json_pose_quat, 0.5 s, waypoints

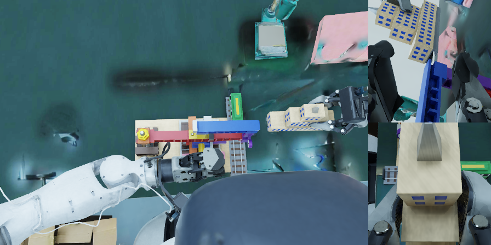R 359 -265 321, 6 86 -51, 100 -5 3, 39. L 262 -41 285, 1 -100 9, -37 -9 -93, 43. Camera 170 52 1050, 26 -2 -97, -7 -100 0
{"right": {"position": [0.359, -0.265, 0.321], "rotation": [0.332, -0.627, -0.602, -0.367], "gripper": 0.039}, "left": {"position": [0.262, -0.041, 0.285], "rotation": [0.133, 0.131, -0.660, 0.727], "gripper": 0.043}}

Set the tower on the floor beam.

{"right": {"position": [0.355, -0.251, 0.329], "rotation": [0.334, -0.624, -0.601, -0.371], "gripper": 0.000}, "left": {"rotation": [0.133, 0.132, -0.661, 0.727]}}
